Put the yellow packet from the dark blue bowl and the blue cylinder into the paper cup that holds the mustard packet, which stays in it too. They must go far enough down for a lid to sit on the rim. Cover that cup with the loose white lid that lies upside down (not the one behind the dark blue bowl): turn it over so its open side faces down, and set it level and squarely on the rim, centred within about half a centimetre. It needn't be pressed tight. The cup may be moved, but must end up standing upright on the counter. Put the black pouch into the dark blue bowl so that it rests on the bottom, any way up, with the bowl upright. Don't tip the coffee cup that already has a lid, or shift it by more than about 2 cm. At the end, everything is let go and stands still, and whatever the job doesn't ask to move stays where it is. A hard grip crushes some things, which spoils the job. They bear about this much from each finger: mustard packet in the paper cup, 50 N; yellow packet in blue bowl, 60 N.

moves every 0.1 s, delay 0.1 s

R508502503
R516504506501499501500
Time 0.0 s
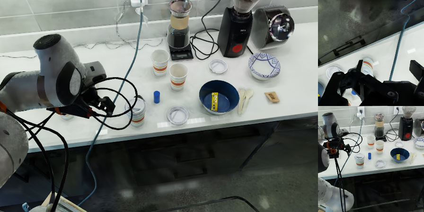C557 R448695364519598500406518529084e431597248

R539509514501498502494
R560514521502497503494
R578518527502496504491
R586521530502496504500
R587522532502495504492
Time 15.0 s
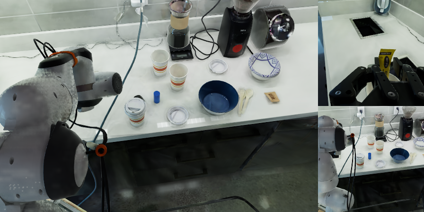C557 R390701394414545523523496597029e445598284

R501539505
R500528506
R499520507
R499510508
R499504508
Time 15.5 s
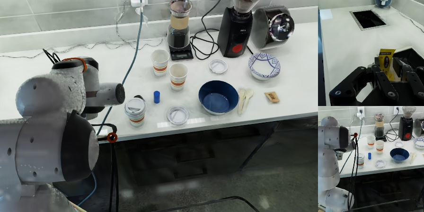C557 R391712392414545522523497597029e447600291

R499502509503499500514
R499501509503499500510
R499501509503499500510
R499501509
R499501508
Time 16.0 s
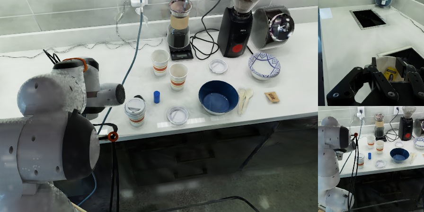C557 R391713393414545522523495597039e448600292

R499502506
R499502504
R499501502
hold
hold
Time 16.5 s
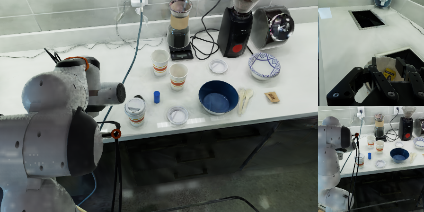C557 R391713395413544523522494597039e449601294

hold
hold
R500499498
R500499498
R500499498
R501499498
hold
R501499498
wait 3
R501500498
R500500498
R500501498
R500501498
R500501498
hold
hold
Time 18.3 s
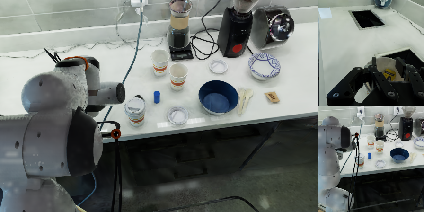C557 R391713395413545523522494597039e449601294

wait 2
R500492500
R501483500499500499500
R519477503497500492500
R537474506496500486500
R561479511495500481500
R576483517494500479500
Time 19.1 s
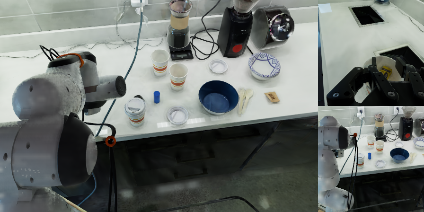C557 R395709395416550522522495597039e447599289

R585490520494500478500
R588496521493500478500
R587499522493500478500
R586501522492499478500
R586503523492499478506
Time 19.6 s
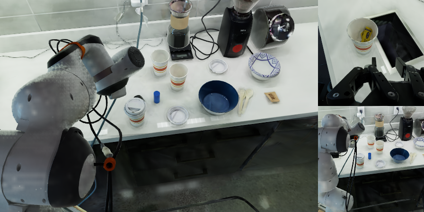C557 R426704399436575519522494597039e448598283

R586505525491498479506
R586507525491498479507
R587509525490498480500
R587511523489498480500
R587513523489499480500
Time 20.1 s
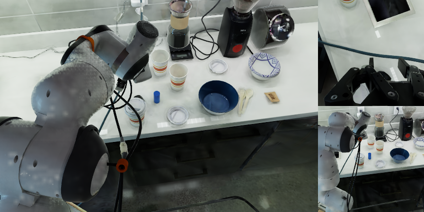C557 R463703406467593513522494597048e454600288

R581525521489499480507
R575535519489499480507
R559545516489499483505
R547549515491499485500
R529544514493498490500
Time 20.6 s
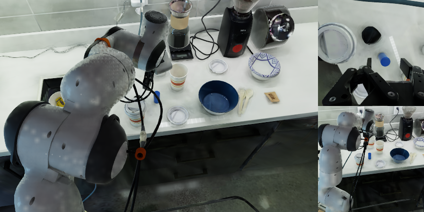C557 R489708410491599505522497598055e460604297

R517537512495498494500
R510525509496498497500
R508516507497499498500
R508511506497499498500
R508509505498499498500
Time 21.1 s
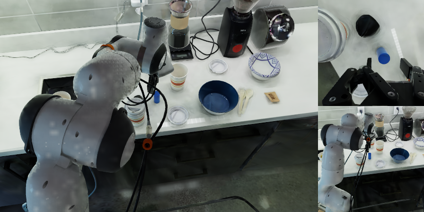C557 R495719412498600501522499598055e463609304

R508510504497498498500
R508511504497498499500
R506510504497498499500
R504508503
R502504501
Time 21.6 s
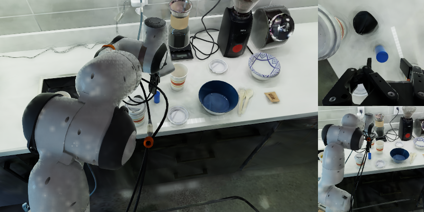C557 R497720413500600500521500598055e463610306

hold
R499497497
R499496496
R499497497
R499498497
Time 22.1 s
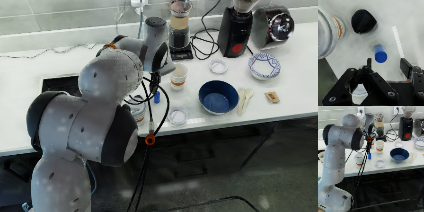C557 R497721414500600499521501598055e464611307

R499499497
R499499497
R499499497
R499499497
R499499497
R499499497
R499499497
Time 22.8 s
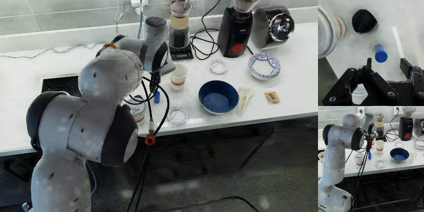C557 R497721414500600498520502598055e464611307

R499500497
R499501497
R499501498
hold
hold
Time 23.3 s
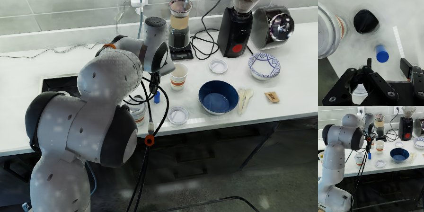C557 R497721413500600498520502598055e463611307

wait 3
R501507501
R501513500
R502523500
R502532502
R502534504
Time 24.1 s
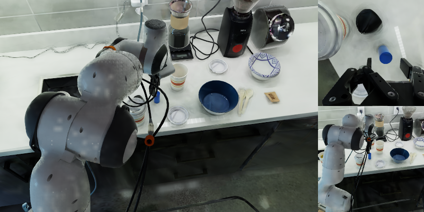C557 R496724411500600497520503598055e464611307

R503532506
R503525508
R503518508
R503511509502500499460
R503507508502500499460
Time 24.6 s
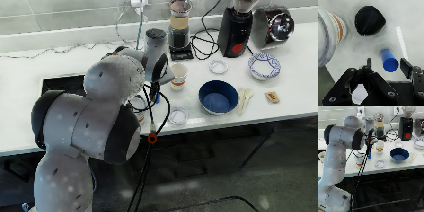C557 R496732411499600497520503598055e465613309

R503506508502500499460
R503506507502500499460
R503506507501500499468
R502506506501500500471
R502506505501500500471
